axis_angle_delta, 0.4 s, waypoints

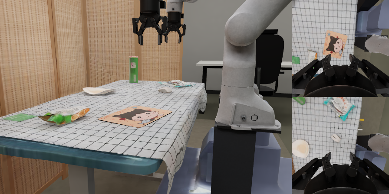R 339 -229 306, 3 0 -100, -100 -5 -3, 64. L 329 256 297, -2 1 -100, -100 0 2, 64. Camera 43 1215 286, 30 -93 -20, -95 -30 0

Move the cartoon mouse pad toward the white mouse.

right position: 4.0 11.7 -8.8; rotation: 0.01 0.10 0.99 8.9; gripper: 3.8
left position: -0.4 5.9 -8.2; rotation: 0.02 -0.04 1.00 10.2; gripper: 3.8
